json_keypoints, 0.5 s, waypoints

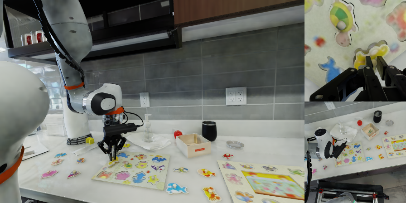R 390 129 37, -5 8 -100, -88 47 8, 11. Camera -8 -313 352, 88 46 -11, 46 -89 -7
{"arm": {"points": [396.0, 119.0, 156.5, 404.0, 121.4, 35.8, 376.7, 136.0, 38.3]}}

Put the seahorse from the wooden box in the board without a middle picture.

{"arm": {"points": [395.5, 118.4, 149.2, 398.9, 123.4, 28.9, 381.1, 132.9, 30.5]}}
